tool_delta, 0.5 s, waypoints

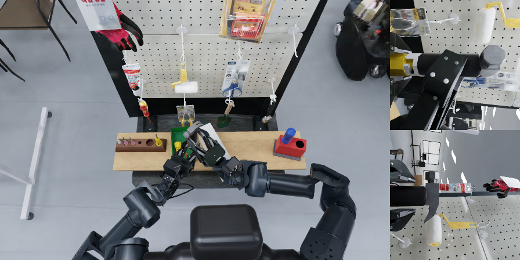R -22 882 416, -65 -37 66, 71 0 70, 40. L -26 964 416, 49 4 87, 87 -1 -48, 30. Camera 1322, -2 90 44, 100 2 0

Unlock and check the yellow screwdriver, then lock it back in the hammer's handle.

R500500500501459501504 L500500500500500500470
